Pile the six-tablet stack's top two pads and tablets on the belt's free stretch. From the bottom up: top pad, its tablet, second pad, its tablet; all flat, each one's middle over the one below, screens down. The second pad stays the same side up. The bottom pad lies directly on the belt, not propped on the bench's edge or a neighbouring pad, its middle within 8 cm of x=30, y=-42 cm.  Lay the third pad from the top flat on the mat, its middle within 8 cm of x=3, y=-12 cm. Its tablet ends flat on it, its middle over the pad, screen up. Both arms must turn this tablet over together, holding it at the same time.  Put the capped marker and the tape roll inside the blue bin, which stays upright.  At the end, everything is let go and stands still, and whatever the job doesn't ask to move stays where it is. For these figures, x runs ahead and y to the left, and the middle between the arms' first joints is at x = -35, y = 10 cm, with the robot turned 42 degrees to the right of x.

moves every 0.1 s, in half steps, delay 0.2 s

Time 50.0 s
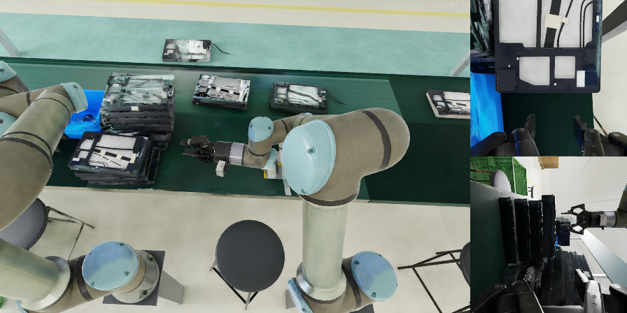C558 R452697381402506516494400501053 L355693381500600500490500401049

R389514484501492508500
R412508494501494506500
R456504502
R480502500
hold
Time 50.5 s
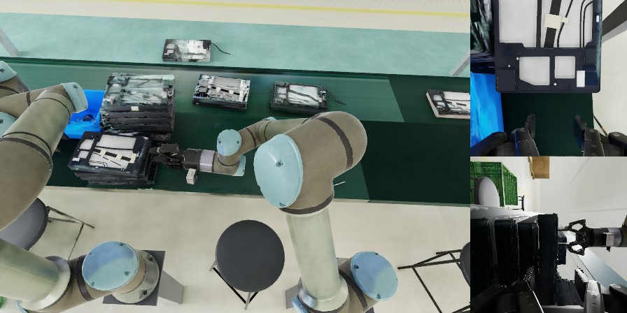C558 R429699377401499511500400500053 L355693381500600500490500401049

hold
R488500501 L506526497
R476498502 L512552495
R478500500 L527564492
R490502499 L537556493498502500500
R498504498 L547532494
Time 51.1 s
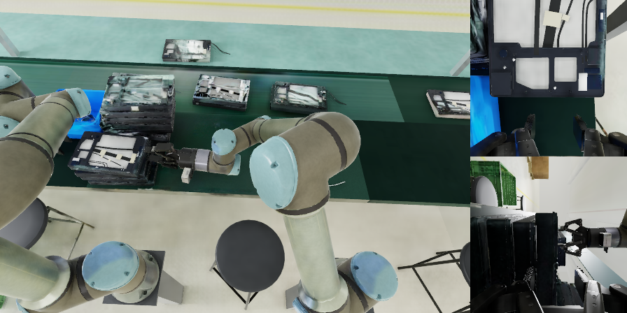C558 R426699377401499511501400499053 L357700381500600500490500401049

L549514496
L548500498
L548502498
L532502499
L516502497
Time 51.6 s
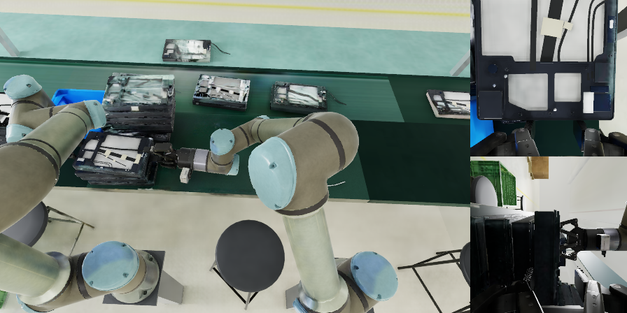C558 R426699377401500511500400500053 L367704380500600499489499401049

hold
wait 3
R516500497 L494488499
R532500497 L488474497
R547498496 L488476499
R544496498 L494488499
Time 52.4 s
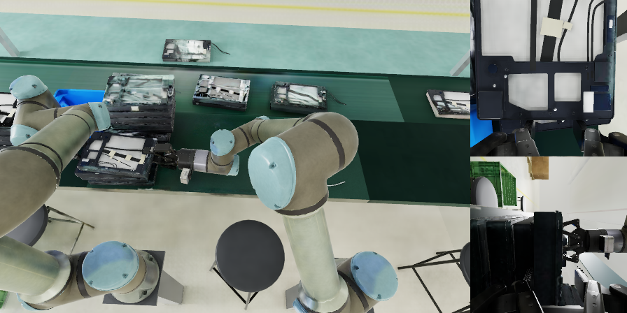C558 R429700376401500511500400500053 L368702379500600499489499401049

R528496499
R514496501
R500478502
R498460502
R490464503 L512498501
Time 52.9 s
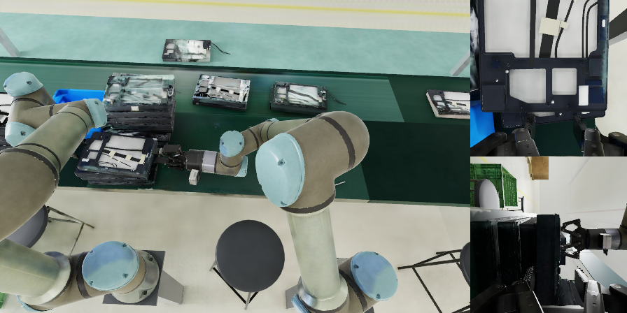C558 R433698376401500511500400500053 L368701379500600499489499401049

R484482503 L524500502
R488498503 L534500499
R496502502 L534502497
L534500497
L534502497
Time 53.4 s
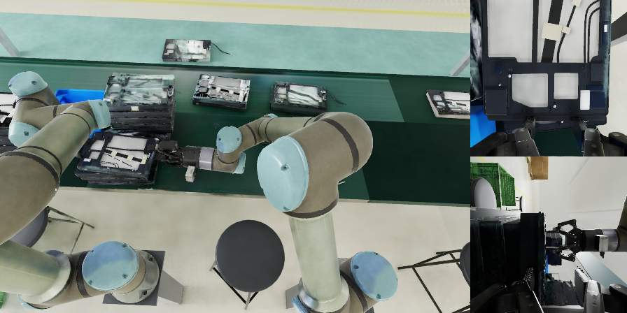C558 R431694376401499511500400500053 L373700380500600500489500401049

L522502498
L512502497
hold
hold
hold
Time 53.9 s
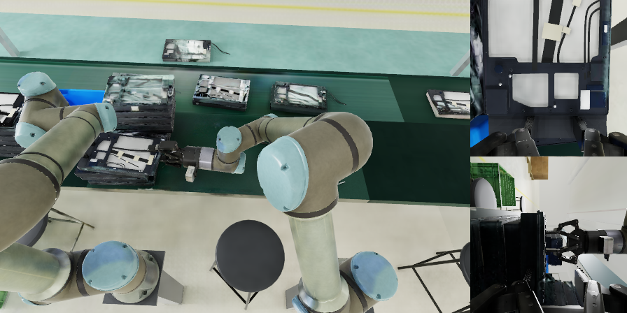C558 R431695376401500511500400500053 L377700380500600499489499401049

hold
R504522500
R506544499
R506540499
R502518498
R488500501
R476500500
R466500499
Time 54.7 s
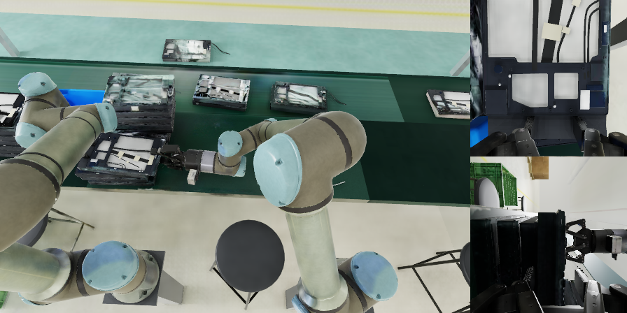C558 R432700377401500511500400500053 L377701379500600499489499401049

R466500499
R476500500
R488500499
R500502498500500498460
R502500498500500500460
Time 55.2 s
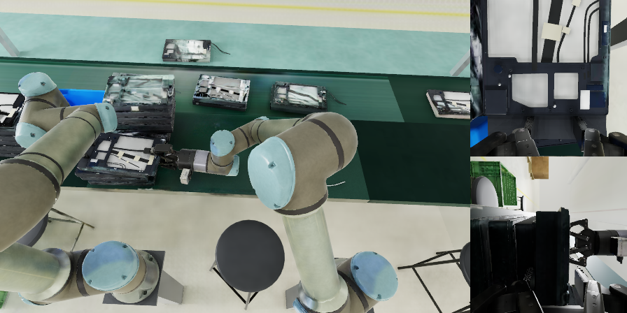C558 R426700377401500511500400500053 L377701379500600499489499401049

R502500498500500500460 L488478501
R502496500500500500464 L478456502
R502496500500500500471 L468436503
R500496500500500500472 L470436503
R500494500500500502472 L480458502
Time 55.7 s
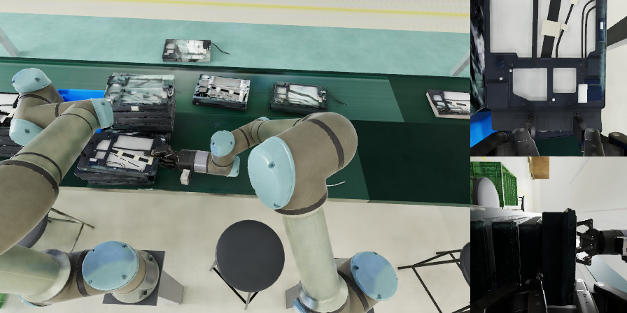C558 R426701377401501511499400500028 L374695379500600499489499401049

R500496500 L490482501
R500496500
R500496500
R500496500
R500496500
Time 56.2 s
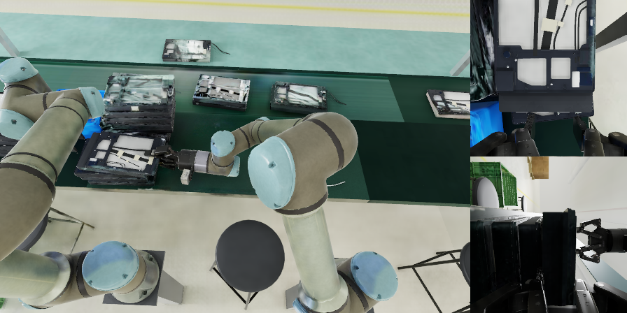C558 R426700377401500511500400501028 L371690379500600499489499401049

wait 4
R517486489 L510476505490494495500
R534472481500502500490 L517454508481488488500
R580474457500506500490 L539420514464476479495
R612490442500510498490 L553404515454468474495
R642500435500516498490 L572398521445462469492
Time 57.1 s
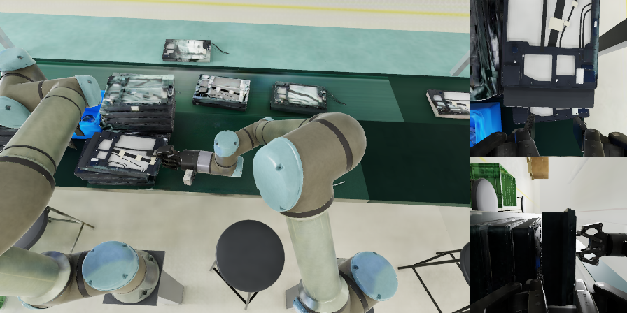C558 R436697372401500513500400501028 L376680381510598485498485401047

R646500443500518498490 L584406522443462469500
R653500454500520496490 L600424525443462469500
R654502460499520494490 L610436526443462469500
R658504464499522494490 L622454527443462467500
R658504466499524494490 L628462526441462467500
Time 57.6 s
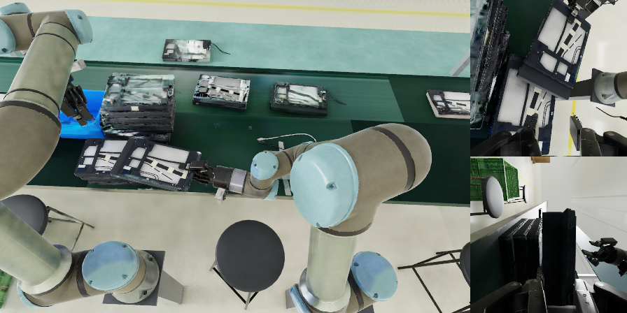C558 R466697361403503526498400501028 L394662385539580455515446417041

R653504494497522490490 L634472526441462469500
R649504522495522486490 L636474528441462469500
R599504585492514481490 L638478531441462469500
R549504625490508477490 L638476531443462467500
R509530625492500481490 L636478528443462469500
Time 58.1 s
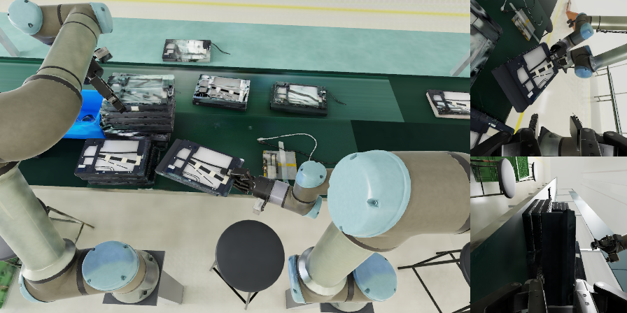C558 R500698362410512542489401505028 L425654391571540443516411457041

R504556589493500487490 L636480528445464469500
R498566540496498496490 L610486524454472476500
R498554520 L587488520466478481500
R500532500 L543494510483488492500
R500514498 L520500504492494497500
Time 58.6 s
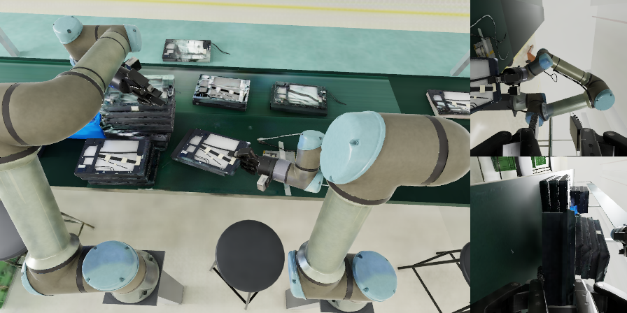C558 R501707381412522541480402509028 L452649397589502455501400497041

R500500498500500500516
R498498498498500500516
R498508498495500489521
R498518500490500479514
R496534502485500467512
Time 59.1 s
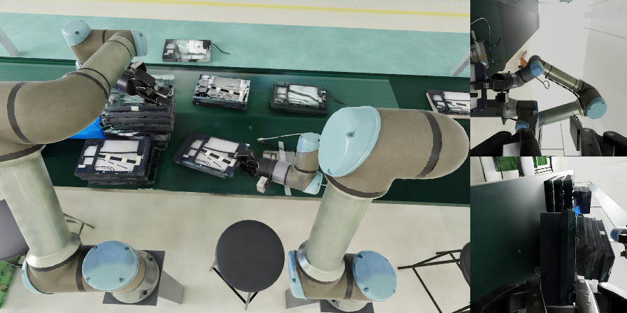C558 R501708381412524541479403511044 L454649398591500458500400500041

R496542500482500460508
R507536495483500466510
R517524489488500475500
R528512484493500487500
R530506485497500492500
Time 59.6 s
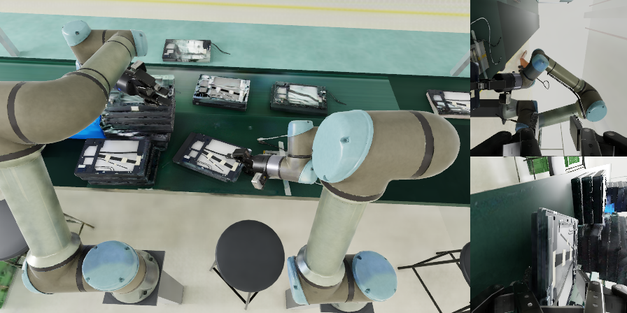C558 R502715380421549537456413521059 L454649398591500458500400500041

R521502490
R509500495
hold
hold
hold
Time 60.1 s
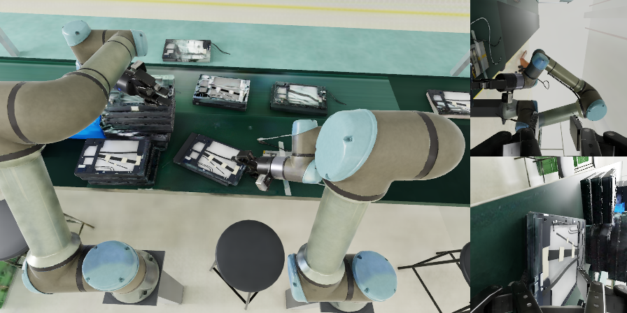C558 R506716379423552536453415522059 L454649398591500458500400500041

hold
R502494498503500508492
R506488497508500519492
R512478495515500533477
R515472493520500542484
R513476493518500540477
R509482493515500533492
R504492496507500517493
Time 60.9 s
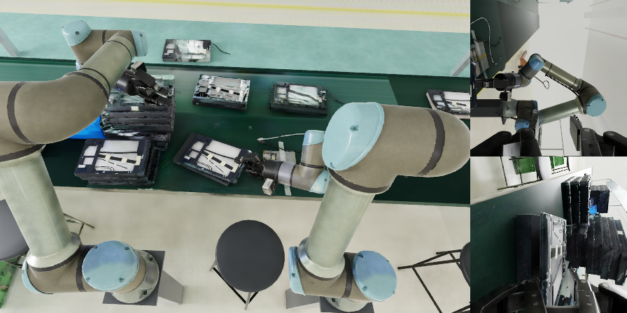C558 R508711378413528541475404511035 L454649398591500458500400500041

R502498498501500506500
R500500500498500500472
R500500500500500500472
R500500498500500500473
R500500498500500500490
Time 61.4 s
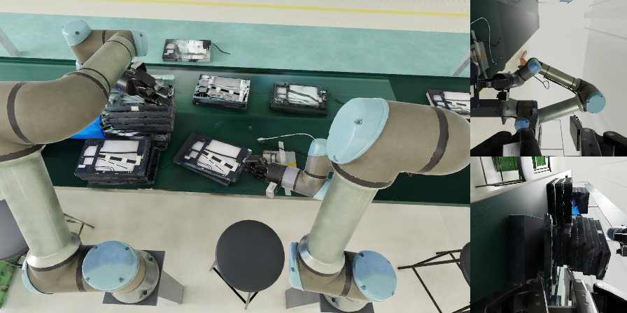C558 R509709377411520542482402509010 L454649398591500458500400500041

R500500500500500500493
R500500500500500500493
R500500500500500500493
hold
R500476500
R500452500
R500410496502500504493
R501386490503500508492
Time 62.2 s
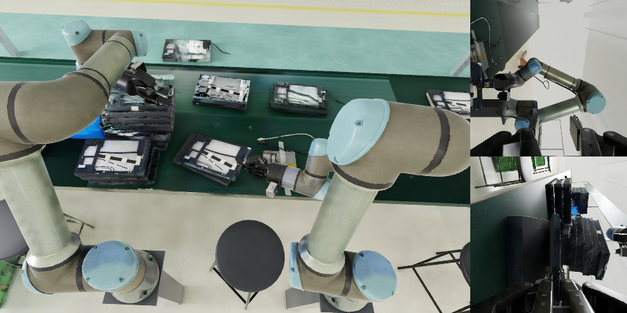C558 R509706377411520542482402509008 L454649398591500458500400500041

R501364486507500513492
R499360484507500513492
R499356484507500515492
R499354484505500514492
R501360486505500512492
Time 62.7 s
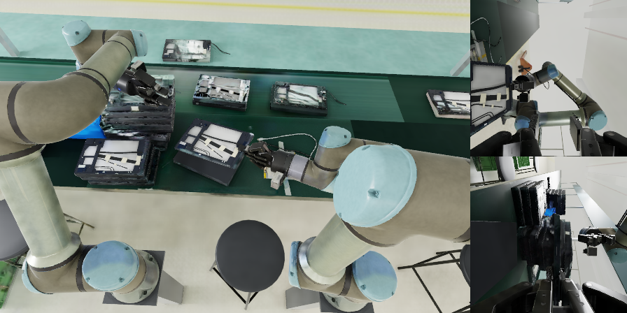C558 R509676374410510542490401504008 L454649398591500458500400500041

R501366486507500511492
R501394488505500509492
R499418490503500508492
R500458498
R500482500
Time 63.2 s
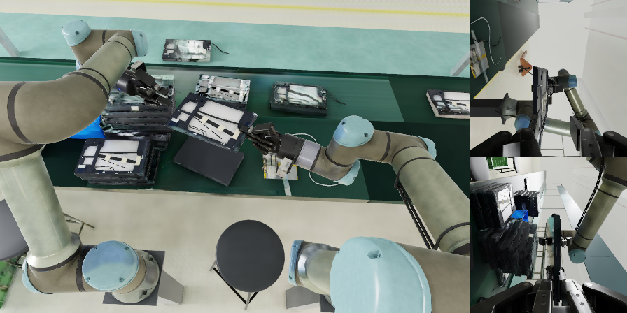C558 R509649371410501543499400501008 L454649398591500458500400500041

hold
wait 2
L515500493
L529500487
L544500480
L548500476
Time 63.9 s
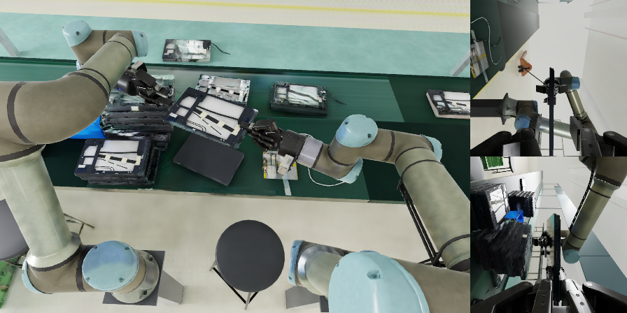C558 R509647371410500543500400500008 L456649397591500458500400500041

L548500478
L544500480
L525490488500500500460
L511482495500500500460
L500484500500500500460
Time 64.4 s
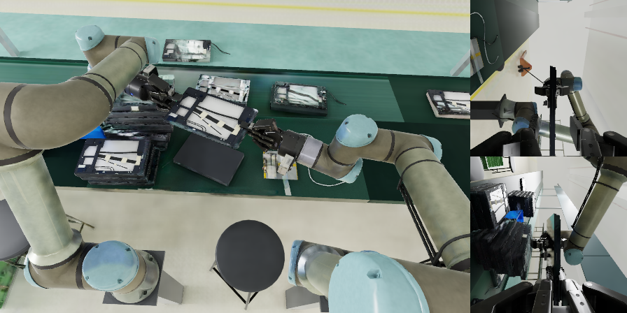C558 R509647371410500543500400500008 L466649392591500458500400500040

L500492502500500500475
L498498500500500500489
L498500500500500500492
L500500500502500500492
L500500500502500500492
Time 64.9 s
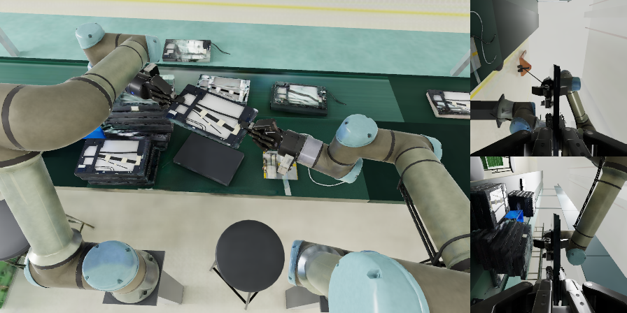C558 R509647371410500543500400500007 L466647392591500458500400500008

R500500500479500510493 L500500500479500510492
R500500500460500520493 L498500500458500518492
R500500500435500530493 L498500500435500530492
R500500498429500534492 L500502502427500534492
R500500498416500541493 L500502502416500541492
R500500500410500544493 L500502502410500542492
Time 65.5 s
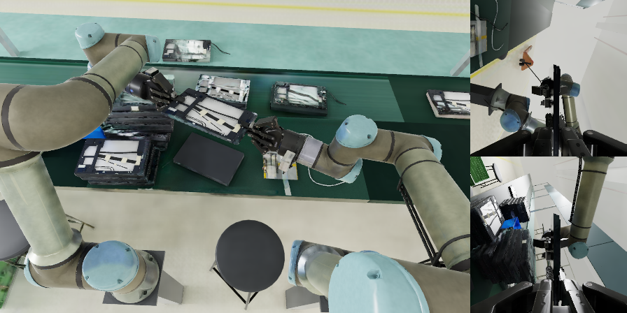C558 R509647371410500543515407533007 L466647392591500458515407533008

R500500500401500547492 L500502502403500547492
R500500500399500547492 L500500502397500547492
R500500500393500551493 L500500500393500551492
R500500500391500550493 L500500500391500550492
R500500500389500552493 L500502500391502552492
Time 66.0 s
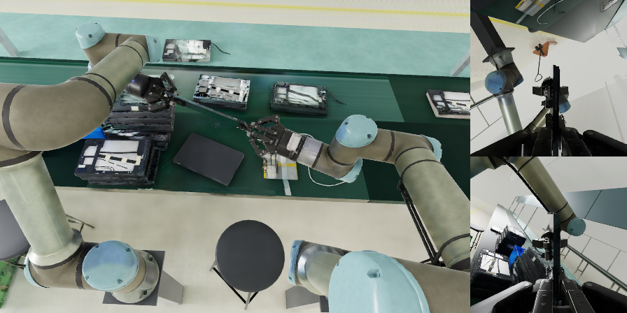C558 R509647371410500543541467585007 L466647392591500458540467586008

R500500500391500552493 L500500500391500552492
R500500500393500553493 L500500500391500552492
R500500498395500551493 L500502500393500551492
R500500498399500547493 L500502500399500547492
R500500498404500545493 L500502500404500545492
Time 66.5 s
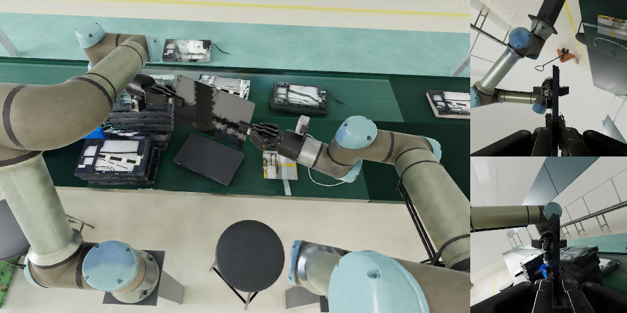C558 R509647371410500543535559573007 L466647392590501457534559573008

R502500500412500542493 L500502502412500542492
R502498500418500539493 L500500502418500539492
R502498500431500534493 L500500500431500532492
R500500500437502528493 L500500500437500528492
R500500500464502517493 L500502502464500517492
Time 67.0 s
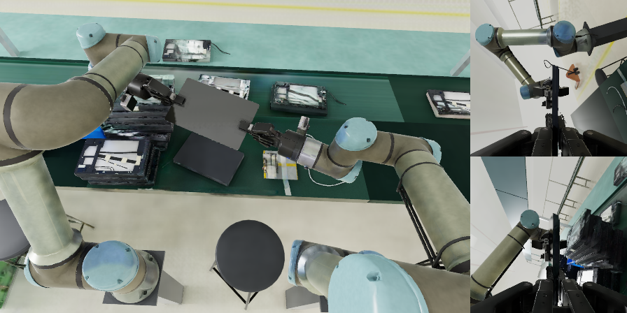C558 R509647371410500543507599515007 L466647392590500457507598516008

R500500500485500507493 L498502502483500509492
L498504502500500500532
L498504500500500500532
L500504500500500500532
L500504500500500500521
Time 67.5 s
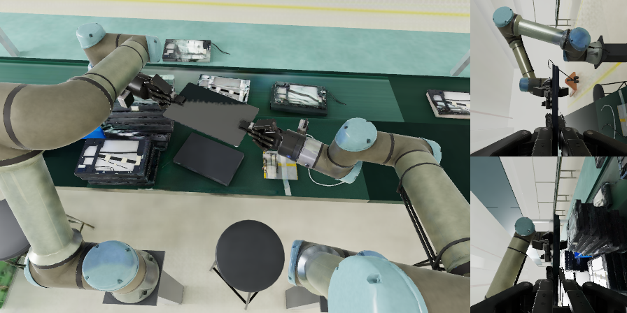C558 R509647371410500543500600500008 L466647392590500457500600501018

L500502500500500500510
hold
hold
hold
hold
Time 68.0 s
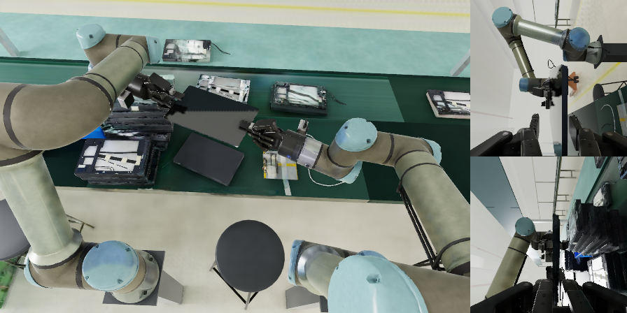C558 R509647371410500543500600500008 L466647392590500457500600500040

R506502497 L483502509
R513504493 L466502517
R512526497498500498492 L441504529
R504546502 L428504536
R489594513497500494492 L433504534
R476624520497500492492 L445504527
R468650525495500488492 L471502513
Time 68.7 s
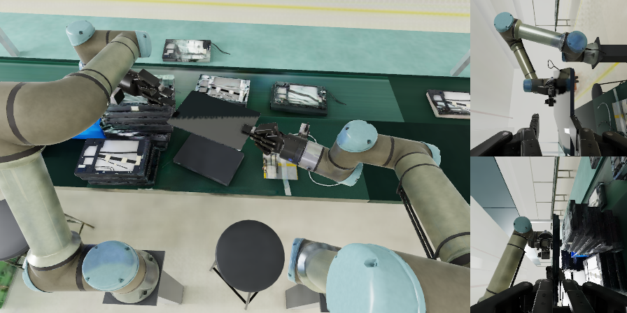C558 R511655371410502543502600499008 L454648397590500457500600501040

R465654527495500488492 L487502507
R465656527495500488492
R465658527495500489492
R476638518497500494492
R487618511496500496492
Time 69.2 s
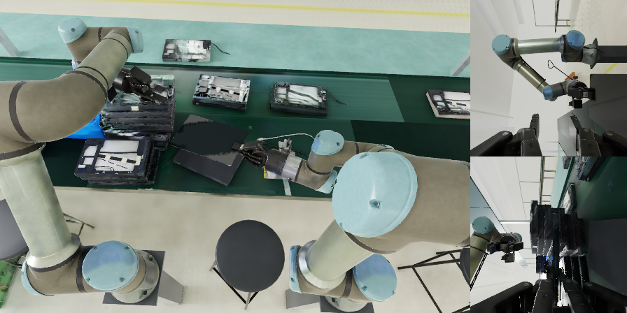C558 R503690378410512543511599495008 L451648399590500457500600500040

R496582502
R496560500
R498528500
R498512500
R500500500500500500514
